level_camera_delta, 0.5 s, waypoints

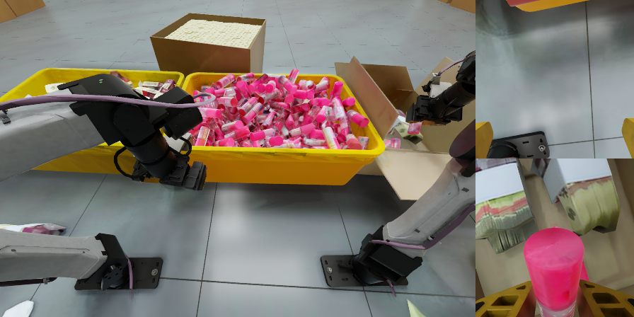R 580 390 482, 19 89 41, 94 -5 -32, 29. L -147 383 247, 3 99 17, 99 0 -17, 94. Camera 566, 0 77 64, 100 0 0

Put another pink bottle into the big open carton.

R525563507500504506493 L500500500500500500501
